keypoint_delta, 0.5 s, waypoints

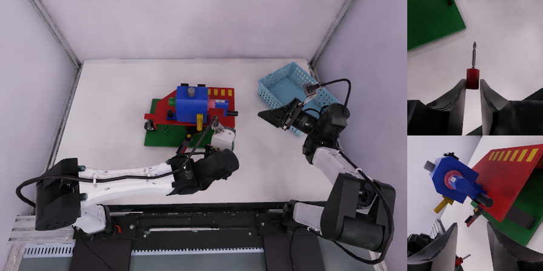R 203 618 407, -80 2 60, 40 77 50, 36. L 72 698 274, 44 60 67, 89 -16 -44, 15. Camera 837, 1 88 47, 100 -1 0

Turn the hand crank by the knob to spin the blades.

R487506507504508510485539467 L509437522434483549457483522
